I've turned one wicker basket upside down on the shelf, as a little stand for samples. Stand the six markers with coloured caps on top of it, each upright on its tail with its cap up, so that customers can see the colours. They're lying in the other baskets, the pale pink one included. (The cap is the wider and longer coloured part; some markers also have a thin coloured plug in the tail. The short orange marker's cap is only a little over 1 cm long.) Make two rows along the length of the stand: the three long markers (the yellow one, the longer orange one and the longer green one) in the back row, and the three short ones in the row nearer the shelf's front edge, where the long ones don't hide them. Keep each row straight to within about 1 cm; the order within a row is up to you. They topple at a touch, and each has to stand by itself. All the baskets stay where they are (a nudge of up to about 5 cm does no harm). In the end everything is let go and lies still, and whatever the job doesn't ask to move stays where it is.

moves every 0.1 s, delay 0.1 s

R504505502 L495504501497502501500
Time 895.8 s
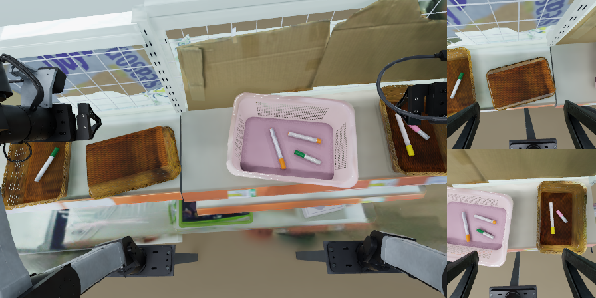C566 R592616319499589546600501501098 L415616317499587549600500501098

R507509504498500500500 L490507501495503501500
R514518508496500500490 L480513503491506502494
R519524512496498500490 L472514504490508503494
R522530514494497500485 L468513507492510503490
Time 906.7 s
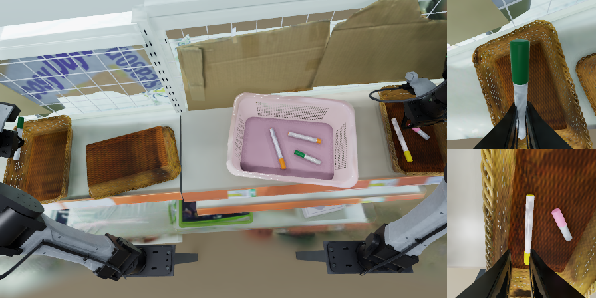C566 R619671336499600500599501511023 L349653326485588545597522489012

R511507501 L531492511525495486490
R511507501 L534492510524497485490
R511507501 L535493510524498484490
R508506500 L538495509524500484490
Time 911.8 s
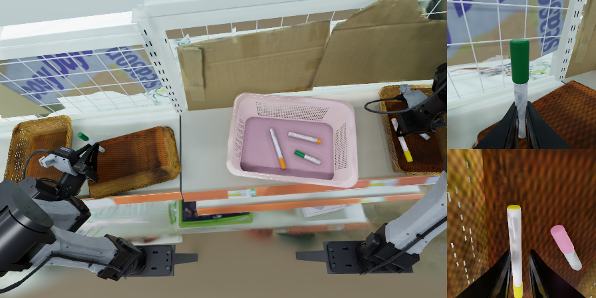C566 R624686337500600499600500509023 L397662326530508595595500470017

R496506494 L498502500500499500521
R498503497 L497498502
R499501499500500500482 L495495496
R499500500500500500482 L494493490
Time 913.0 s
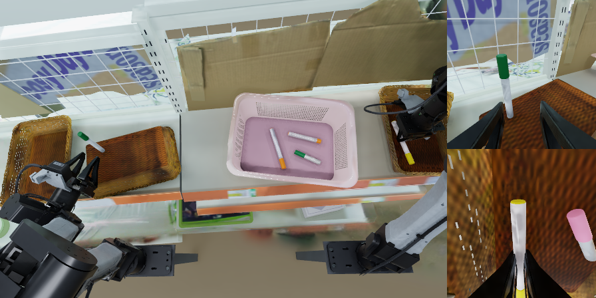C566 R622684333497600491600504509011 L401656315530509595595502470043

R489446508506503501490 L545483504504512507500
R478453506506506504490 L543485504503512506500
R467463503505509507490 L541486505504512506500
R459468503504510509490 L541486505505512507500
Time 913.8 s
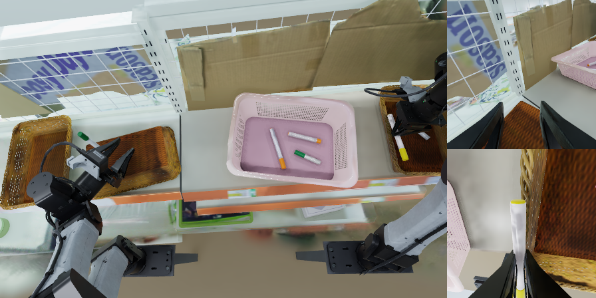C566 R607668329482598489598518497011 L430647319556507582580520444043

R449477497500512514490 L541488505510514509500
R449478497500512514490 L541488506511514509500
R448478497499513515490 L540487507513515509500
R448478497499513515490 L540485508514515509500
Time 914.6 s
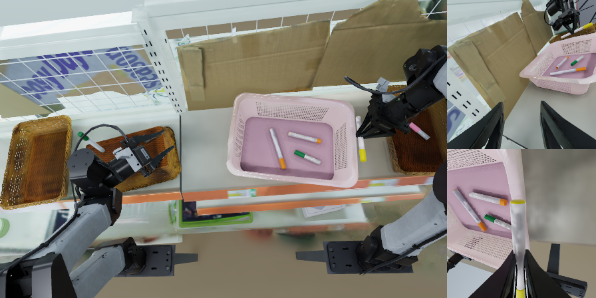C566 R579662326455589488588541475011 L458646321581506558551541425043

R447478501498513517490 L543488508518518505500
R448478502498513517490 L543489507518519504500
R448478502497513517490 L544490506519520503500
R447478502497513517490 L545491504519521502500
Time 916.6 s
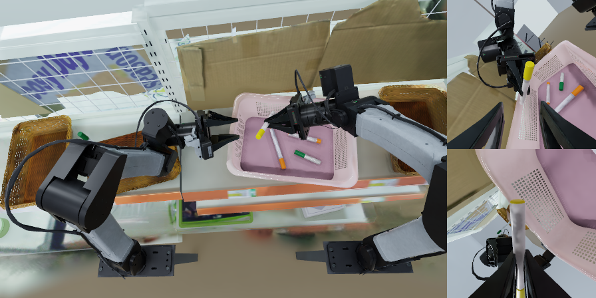C566 R519654334411545510529571437011 L501647327600497506507575435043

R485488495496501506490 L501497500
R486490494496501505490
R487490495496501504490
R487491496497501504490
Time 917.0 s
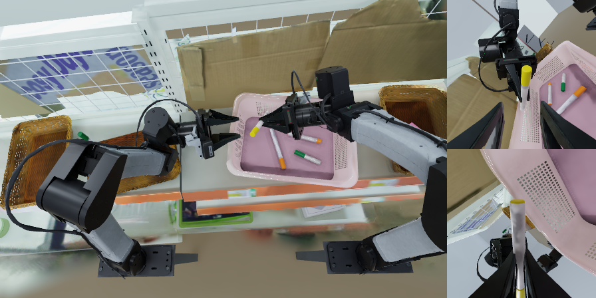C566 R515653335410541512524572434011 L501646327600496506507576435043

R487492498497501504490
R489493497497500503490
R492495496497500502490
R494496496
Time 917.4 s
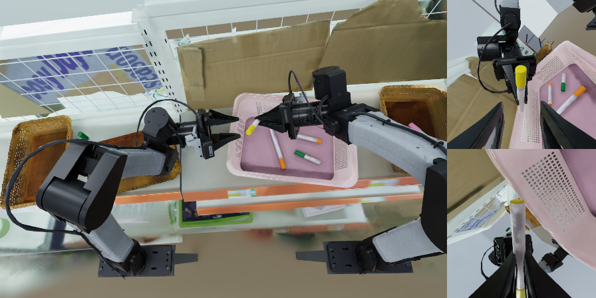C566 R513652335409538512521571433011 L501646327600496506507576435043

R494497496
R494497496
R494496496
R496497497
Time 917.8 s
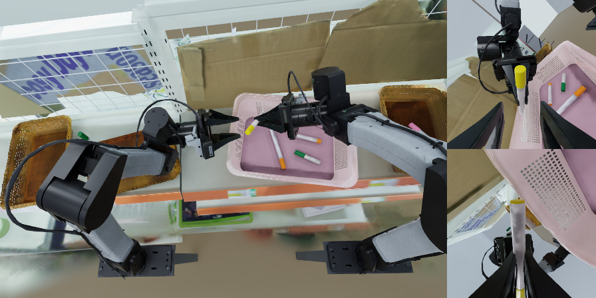C566 R512652334408538512521570432011 L501646327600496506507576436043

R498497499
R499497500
R500497500
R500497500
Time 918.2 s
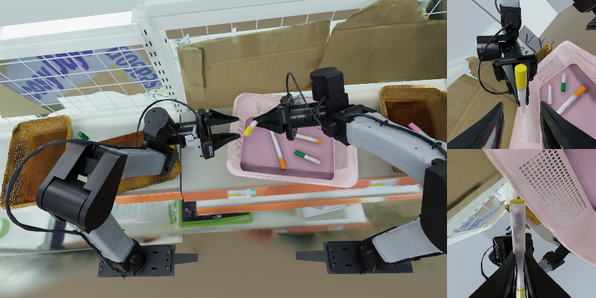C566 R512651334408538511521570432011 L501646327600496506507576436043

R500497500
R500497500
R500497500
R500497500
R500497500
R500498500
R500498500
R500498500 L509500501499501499500
L518500501
L524502502497501499500
L524507504494500500500
L519508506494499500500
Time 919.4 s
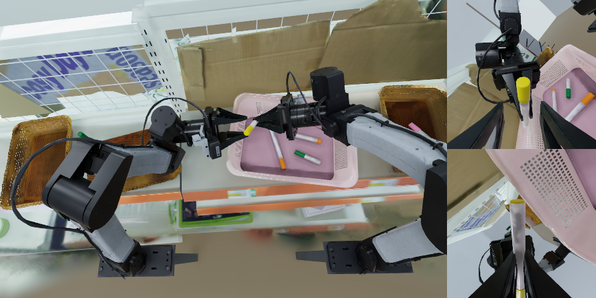C566 R512651334408538511520570432011 L507643326600494502506578438043

L514508506494499501500
L507509505494498501492
L503509504495498501493
L501510504495498501492
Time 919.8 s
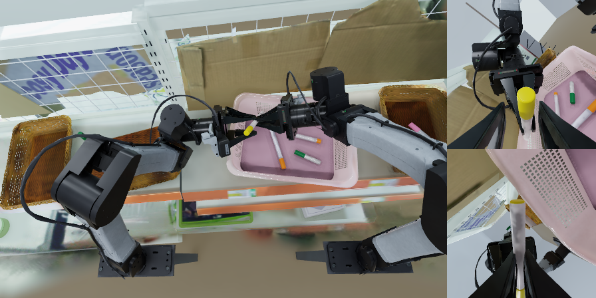C566 R512651334408538511520570432011 L512643327600493502507578438036

L501509503495499501495
L501509503495499501494
L501509502495499501500
L501507502496499501494
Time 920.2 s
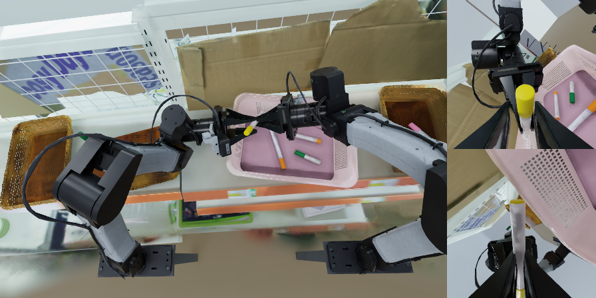C566 R512651334408538511520570432011 L512644328600494503507577436029

L500504501497500501495
L500502500499500501479
L500502500499500501481
L500501501500500500493
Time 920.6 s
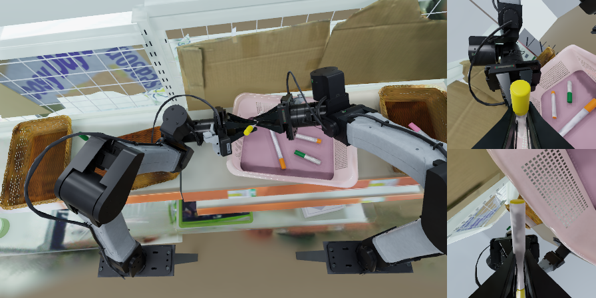C566 R512651334408538512520571432011 L512645328600494503507575434013

L500501501500500500494
R500500500500500499523 L500501501500500500494
R500500500500500499523
R500500500500500500516
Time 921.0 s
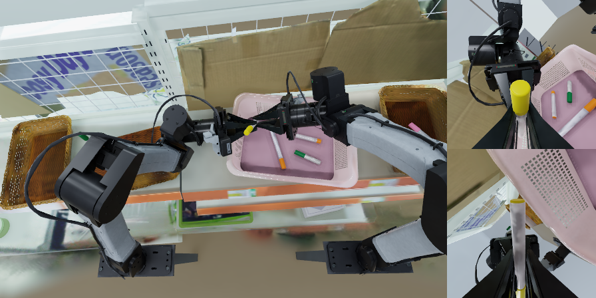C566 R512651334408538511521570432025 L512646328600494504507575434013

hold
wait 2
R506497500 L493498500500499500490
R512495499 L487499500
R521493500503500496500 L476498499496496499490
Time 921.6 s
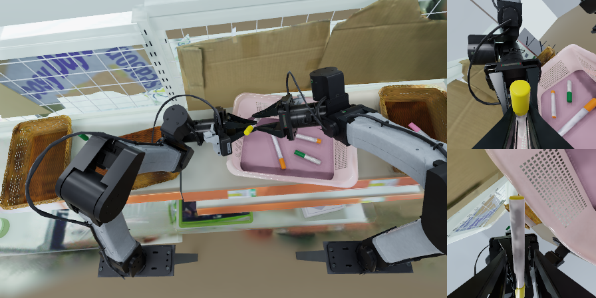C566 R512651333408538511521570432033 L512646328600494504507575434013

R528492502505499494500 L463498500493492499490
R521496510512498489500 L456497500488487498490
R510500516517496485500 L455491500486484497490
R503508517518495481500 L456490502484481496490
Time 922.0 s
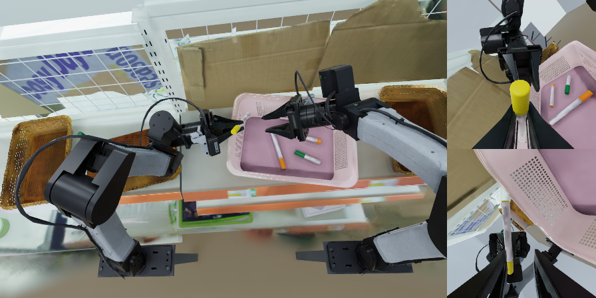C566 R518651332412547510528568432033 L502646329599494514514570430013

R503515519518495479500 L456490504484480496490
R501523515515493477500 L456491505483479496490
R502526513513493476500 L456493506483478496490
R504525513513492475500 L456493505484478496490
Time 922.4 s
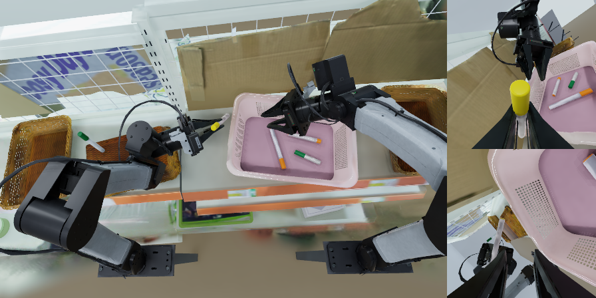C566 R519654335424563514549570447033 L487643330593494537534555424013

R505522512513491476500 L455495505484478496490
R506521511512489476500 L455495505484478496490
R507521510511489476500 L455495504485478495490
R508520509510488476500 L455496503485478495490
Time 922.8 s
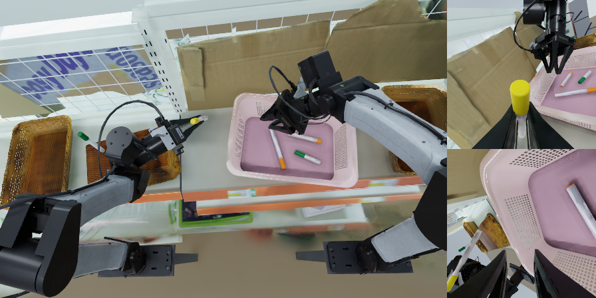C566 R519657336436576514566563460033 L476641332584499555550542424013

R509519508510487476500 L455497503485478496490
R510517508509486476500 L455497503485479496490
R511516507508486476500 L455496503487479496490
R512514506508485477500 L456496503487479496490
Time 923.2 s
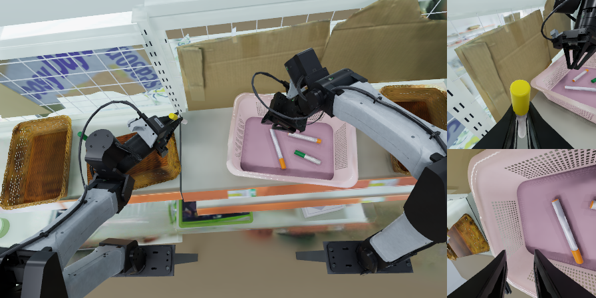C566 R521660336453587514584549476033 L462640334569509572568526431013

R512513506507485477500 L457492504488479496490
R513512505506484477500 L457486506490479496490
R512511505506484477500 L456481508492479497490
R513510505505483477500 L456481508492479497490
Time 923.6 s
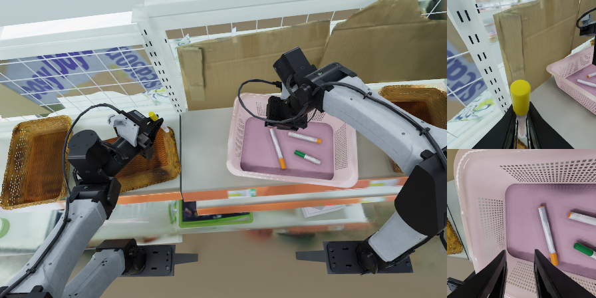C566 R524662336470594513595531494033 L449642334552522582583510445013

R514509505504483477500 L456483507491479497490
R511509506503488483500 L470484505496485498490
R510514506503489485500 L474491504497487499490
R510517504502490485500 L476500502497489499490
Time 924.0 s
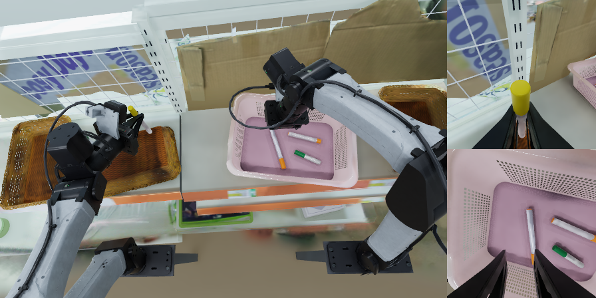C566 R527662336485598515599513510033 L437640336536532588592502461013

R509519502500491486500 L476503502496489499490
R507522502499494489500 L484505501498492500490
R506523502499496492500 L491507501500496500490
R505524501498498494500 L494508500
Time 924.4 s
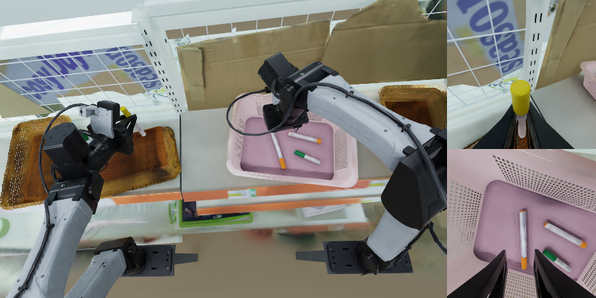C566 R528665337493598517598503520033 L432641337528535589595500470013

R505526499497499495500 L495513498
R505526497496500495500 L496518496
R505526496496500495500 L497521494497499499490
R505526496496500495500 L497521494497499499490
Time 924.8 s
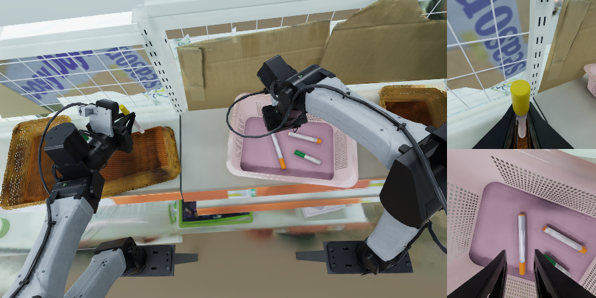C566 R528667337494598518598502521033 L431642338527533590596500471013

R505527497496500496500 L497520494
R505525497496501496500 L497518495
R505521496496501496500 L498515494
R505519496496501496500 L498512494
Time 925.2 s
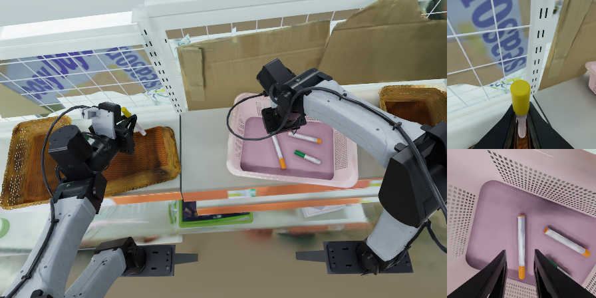C566 R528670337494598518598502521033 L431645338527534590596500471013

R504518497497501496500 L498511494
R504517497497501496500 L498511494
R505517496496501496500 L498511494
R504514497497501497500 L498507496
